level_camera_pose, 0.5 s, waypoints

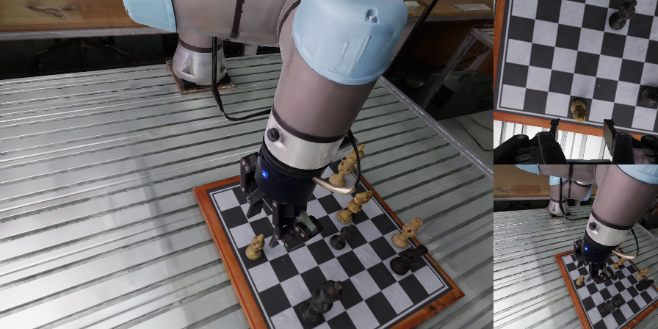R 88 384 222, 0 100 0, 57 0 -82, 52. Camera 500, 12 74 66, 99 -16 0
R522596306500600500557500418052

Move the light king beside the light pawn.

R561583338500600500558500418052
